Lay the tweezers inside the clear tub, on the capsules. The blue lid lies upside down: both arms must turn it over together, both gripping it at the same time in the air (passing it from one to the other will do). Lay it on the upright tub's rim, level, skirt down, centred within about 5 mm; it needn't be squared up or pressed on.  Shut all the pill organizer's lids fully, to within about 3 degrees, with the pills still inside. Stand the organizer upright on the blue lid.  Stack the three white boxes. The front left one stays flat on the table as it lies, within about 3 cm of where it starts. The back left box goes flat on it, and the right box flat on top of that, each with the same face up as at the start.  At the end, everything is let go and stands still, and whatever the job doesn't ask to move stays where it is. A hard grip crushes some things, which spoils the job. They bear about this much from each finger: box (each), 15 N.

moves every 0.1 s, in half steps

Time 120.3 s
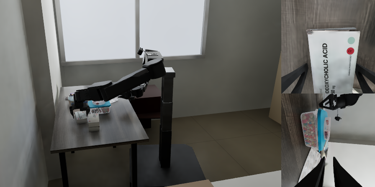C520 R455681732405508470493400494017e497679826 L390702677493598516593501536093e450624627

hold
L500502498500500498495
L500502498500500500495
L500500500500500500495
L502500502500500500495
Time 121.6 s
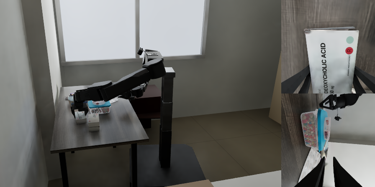C520 R455681732405508470493400494017e497679826 L390703677493598516593501536071e450625627

hold
hold
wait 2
L500476500
L500454500
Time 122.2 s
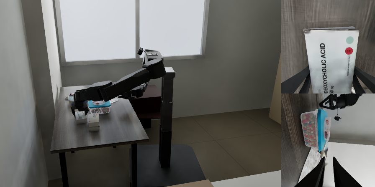C520 R455681732405508470493400494017e497679826 L392702677494599515593500536070e450624627

L498418504
L488388499
L497384486504502506500
L517398475504506506500
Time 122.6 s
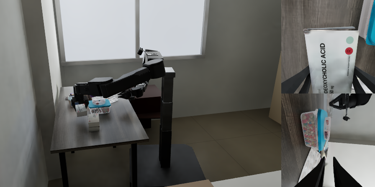C520 R455681733405508470493400494017e497679826 L394687675495599514594500535070e453617622

L537442456502506504500
L545470452504508504500
L544484458504508502500
L546488459502506502500
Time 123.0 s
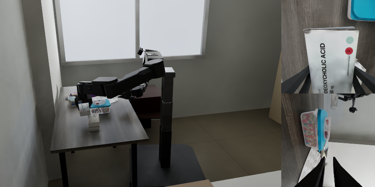C520 R455681733405508470493400494017e497679826 L403682666495599515595500530070e461613611

L547488455502508502500
L547490455500508502500
L543494454500506502500
L542498464502506502500
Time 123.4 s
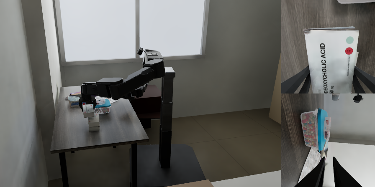C520 R455681733405508470493400494017e497679826 L412681657496599516597500525070e469612603

L534500468500504502500
L528498474
L515494485500504502500
L513494487
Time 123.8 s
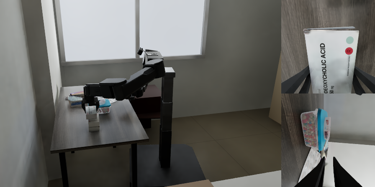C520 R455681733405508470493400494017e497679826 L417682653496599516597500523070e474612599

L511496487
L513496485
L511498485500502502500
L509496488
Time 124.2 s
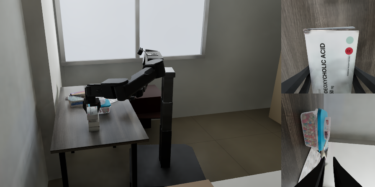C520 R455681733405508470493400494017e497679826 L419682650496599516598500521070e477611597

L509496488
L509494488
L505494490
L498494496
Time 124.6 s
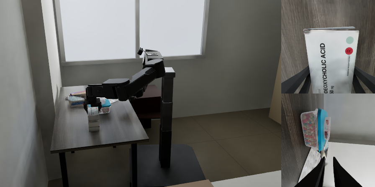C520 R455681733405508470493400494017e497679826 L421682649496599516598500521070e479611596

L496496498
L496496500
L496496498
L496494498
L498496498
hold
